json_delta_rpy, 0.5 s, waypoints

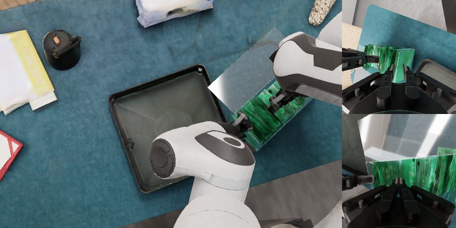R 340 -323 96, -12 32 -94, 29 -89 -35, 1. L 304 -229 90, 15 -65 -74, -46 62 -63, 21. Camera 142 1 1005, 27 -8 -96, -29 -96 0

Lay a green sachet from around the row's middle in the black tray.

{"right": {"position": {"x": -10.6, "y": 21.6, "z": 0.5}, "rotation": {"roll": 0.4, "pitch": -0.8, "yaw": -0.8}, "grip": 0.00}, "left": {"position": {"x": 0.2, "y": -0.1, "z": 0.2}, "rotation": {"roll": 0.0, "pitch": -0.1, "yaw": 0.0}}}
